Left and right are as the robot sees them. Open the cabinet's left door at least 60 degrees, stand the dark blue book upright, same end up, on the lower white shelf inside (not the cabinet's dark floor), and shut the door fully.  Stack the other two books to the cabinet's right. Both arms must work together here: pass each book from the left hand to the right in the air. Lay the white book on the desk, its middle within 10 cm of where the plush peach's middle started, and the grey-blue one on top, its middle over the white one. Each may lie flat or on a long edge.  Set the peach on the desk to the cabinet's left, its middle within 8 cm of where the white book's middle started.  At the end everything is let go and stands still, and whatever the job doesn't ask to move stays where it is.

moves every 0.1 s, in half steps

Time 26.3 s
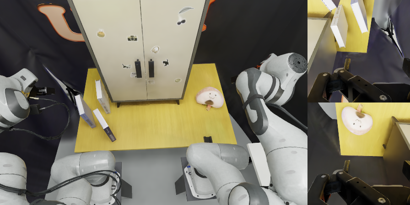C561 R605693387494589545400498491087e569637244 L363690368499588547400503492088e422638232

R486504499500492500488 L508510502496498498500
R472508498502484502488 L514522505494496496500
R450514497504472504490 L525538512490492493500
R442516497504466504500 L533546514486490493500
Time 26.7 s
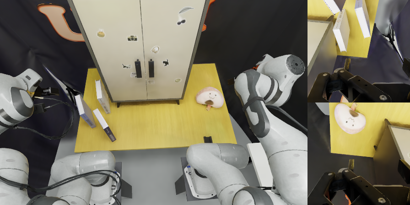C561 R598695387487589544403498476075e572639242 L367696369501591542401507488088e422636234

R436518496504464506500 L537550516484490493500
R436518498504462506500 L535550516486488493500
R436518496504462506500 L533550514488488493500
R436518496504464504500 L535552514486488493500
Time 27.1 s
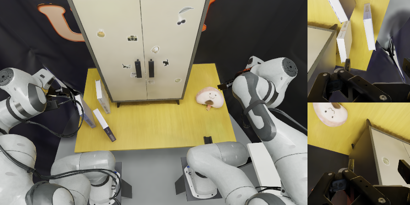C561 R584699386472587541414496450075e581642241 L374707371503595532403510478088e421631241

R436518496504464504500 L537550516486488495500
R436518496504462506500 L535550518486488495500
R436516496504462506500 L537550516488488495488
R436516496504462506500 L535550514488488497488
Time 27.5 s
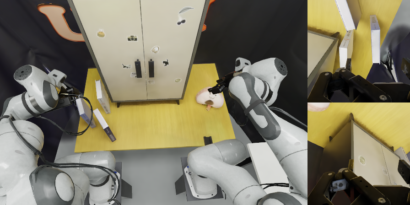C561 R570703385459585533432495427075e590644243 L382718374504597522406511469080e421626250

R436518496504464506500 L537550516488486499492
R438518496506464506500 L537552516488486499500
R438518498506464506500 L535552516488486497500
R436518498504464506500 L535552514488486499500
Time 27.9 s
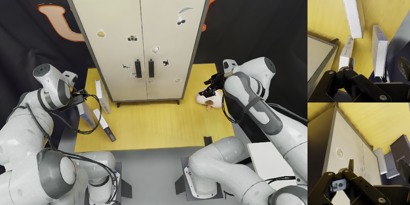C561 R557707384448582523454496411075e600644249 L390729376503599513410508458076e420622261

R438518500504464506500 L535550514488486501500
R438518500504462506500 L537550516488486501500
R440516500504464506500 L535550516488486501500
R444516501504468506500 L529544516490488501500
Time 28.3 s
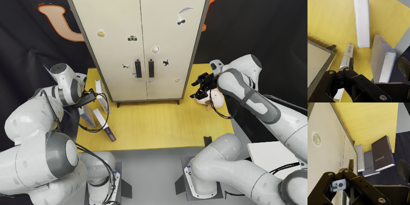C561 R545711383441580511478497403075e607643258 L396739379501600505414504449076e420620271

R466510502502480504500 L519526511494492502500
R474508502502484504500 L512514507496494500500
R474506500504482504500 L508510502
R470508500502482504500 L510512503496498500500
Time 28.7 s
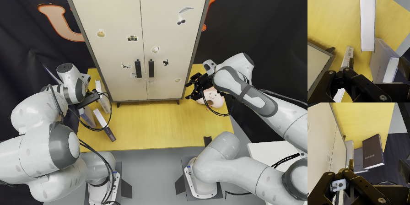C561 R537713382437578503493499400075e611642266 L399743380501600501416501445076e420619277

R478506503500486502500 L508510504498496502500
R486504503500490502500 L506506506
R488502501500492502500 L502504502
R488504499502492502500
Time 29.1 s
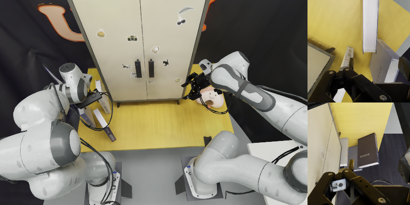C561 R533714382436577498502499400075e613641271 L400745380500600500417500444076e420619279

R486504499502492502500
R486504501500492502500
R488504503500494502500
R494500504
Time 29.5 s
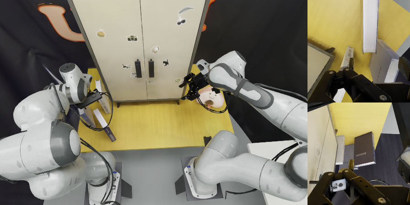C561 R530715382436576495507500400075e613640274 L400745380500600500417500444076e420619279

hold
hold
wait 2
L500512500
L502524500
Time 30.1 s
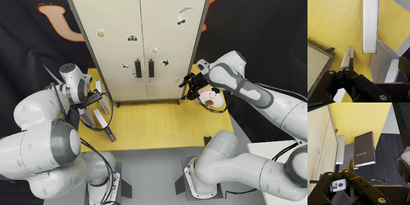C561 R530715382436576495507500400075e613640275 L400746380500600500417500444076e420619281

L502544500
L502554502
L502562502
L502562502
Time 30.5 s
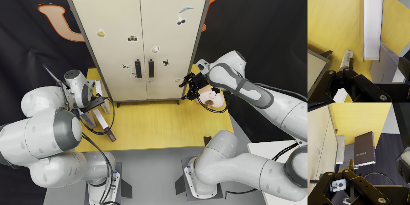C561 R530715382435576495507500400075e613640275 L400758380500600500417499444076e419619290

L502556500
L502552500
L502548502
L502546502
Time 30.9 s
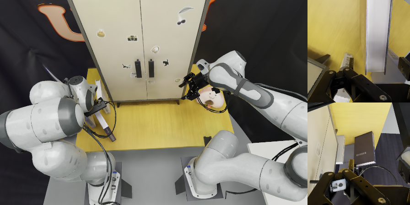C561 R530715382435576495507500400075e613640275 L401768380500600500417500444076e418621299

L502538502
L500532502
L500516502500500498460
L500506502500500498460
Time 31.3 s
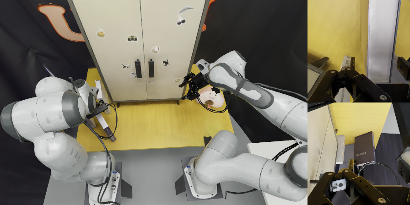C561 R530715382435576495507500400075e613640275 L401775380500600500417500444072e418622307

L500496502500500500460
L502498500500500500460
L502500500500500500460
L500500500500500500460
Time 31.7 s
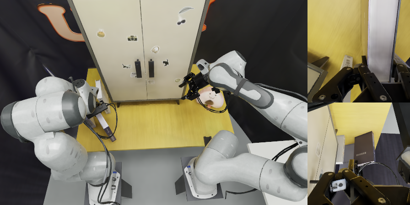C561 R530715382435576495507500400075e613640275 L401775380500600500417500444037e418622307

L500500500500502500463
L500500500500502500463
L502478500500500500463
L504456500
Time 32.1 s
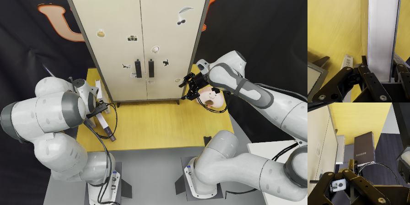C561 R530715382435576495507500400075e613640275 L401773381500600500417500444037e418622304

L526422498498492498490
L544408497496484496490
L572416498496478496490
L584428499496472496490
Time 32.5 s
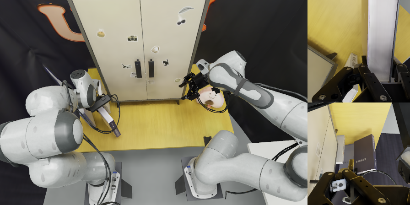C561 R530715382435576495507500400075e613640275 L412756380503600499426501433037e420619287

L592438499496472494490
L590434499496472494490
L586432501496470494490
L588434499494470494490
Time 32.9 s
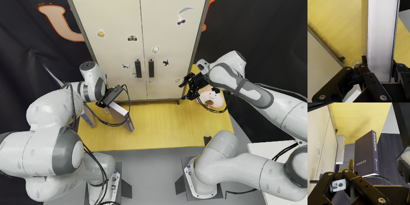C561 R530715382435576495507500400075e613640275 L431742380508600498443503418037e423619278

L582442505498472494490
L574450508500474494490
L568472504502476498490
L568488498500478502490
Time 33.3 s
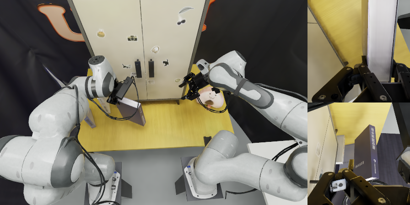C561 R530715382435576495507500400075e613640275 L446734381510599500460504409037e424620274

L568496496500478506490
L568496498500478504490
L566496500500478504490
L566496500500478504490
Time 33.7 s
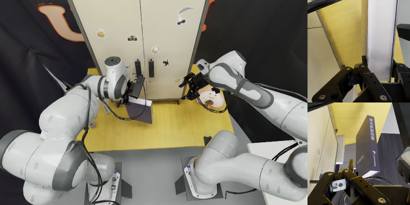C561 R530715382435576495507500400075e613640275 L460734380507600501476502403037e427620275

L568496500498478506490
L566496500498478506490
L566496500498480506490
L558496497500482504490
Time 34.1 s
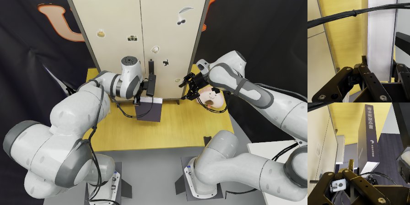C561 R530715382435576495507500400075e613640275 L474734380504600500491501400037e430619279

L538496498500488504490
L528498500500490502490
L528498502500488502490
L532498500500490502490
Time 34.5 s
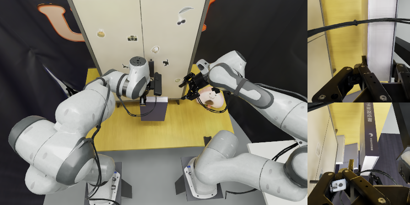C561 R530715382435576495507500400075e613640275 L481734379502600501500501400037e431620281

L526496502500494502490
L516496501500494502490
L514496501500494502490
L514498501
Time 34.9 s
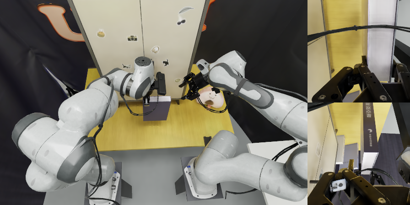C561 R530715382435576495507500400075e613640275 L485733379501600501504501400037e432620283

L516498501498496502490
L514498501498494502490
L514496503
L506496502
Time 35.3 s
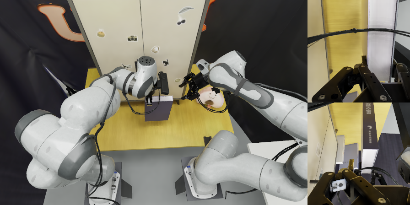C561 R530715382435576495507500400075e613640275 L488733379501600500507500400037e433620285

hold
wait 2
R494510500
R488520499500500504500
R476538499500500508500
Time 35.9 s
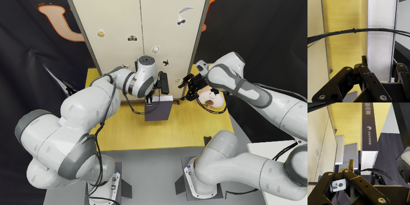C561 R529717382434575495507499400075e613640276 L488733379500600500507500400037e433620285

R468548498499500510500
R462552500500500508500
R464544500502502506500
R478528501
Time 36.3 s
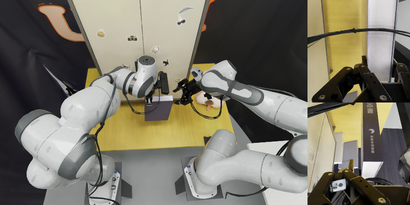C561 R522727381431572495507499400075e614639282 L488733379500600500507500400037e433620285

R482522499
R482520501
R476522501
R480518501
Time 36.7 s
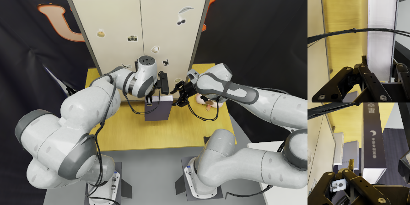C561 R519730381431572495507500400075e614638286 L488733379500600500507500400037e433620285

R492508500
R494508500
R490510499
R486514499
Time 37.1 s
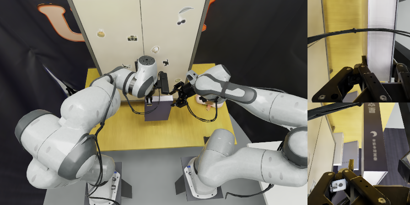C561 R517732381431572495507500400075e614638288 L488733379500600500507500400037e433620285

R486514499
R490508499
R494504500500500502460
R496502500500500502460
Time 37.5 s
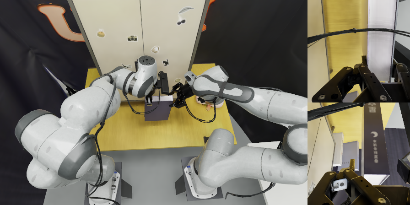C561 R516734381430572495507500400067e614638290 L488733379500600500507500400037e433620285

R498504500500500502460
R496502502500500502460
R496502502500500502460
R496502500500498500460
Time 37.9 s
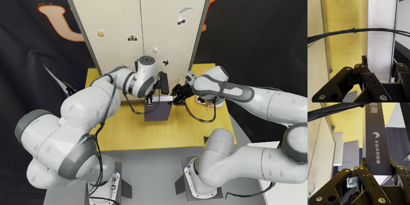C561 R516734381430571495507500400037e614638290 L488733379500600499507499400037e433620285

R496502498500498500462
R496502496500498500463
R496500496500500500463
R496500496
R496500496
R498500496
R498500496
R498500496
